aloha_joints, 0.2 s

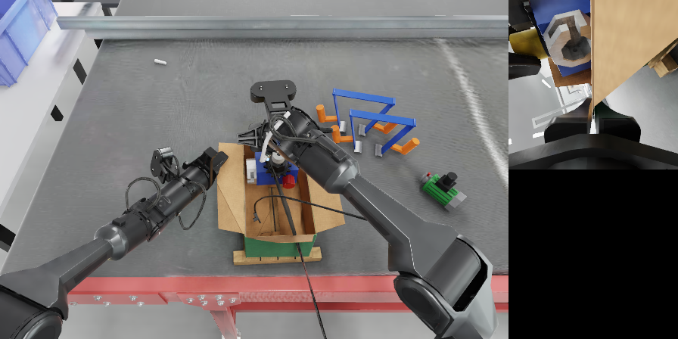R joints 35 105 -105 -28 62 42, 445 -98 218, 65 -1 -76, 2 100 0, 42. L joints -26 103 -60 27 -27 -94, 442 23 161, 75 -62 -25, 1 38 -93, 3. Camera 0 -9 746, 57 -5 -82, -10 -99 -1
[-0.453, 1.798, -1.039, 0.476, -0.467, -1.641, 0.03, 0.607, 1.832, -1.827, -0.481, 1.075, 0.739, 0.52]

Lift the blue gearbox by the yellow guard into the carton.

[-0.453, 1.798, -1.039, 0.476, -0.467, -1.641, 0.00, 0.600, 1.833, -1.689, -0.508, 0.957, 0.816, 0.00]
